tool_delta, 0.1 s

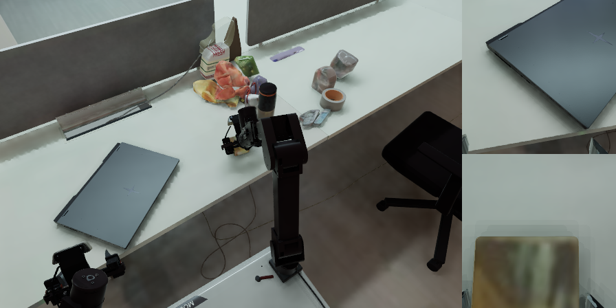R 34 836 761, -20 84 51, 94 1 34, 78. L -354 729 275, -37 47 80, 91 1 41, 88. Camera 852, 0 76 65, 100 0 0

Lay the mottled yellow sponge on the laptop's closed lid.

R502501499499501500501 L500500500500500500499
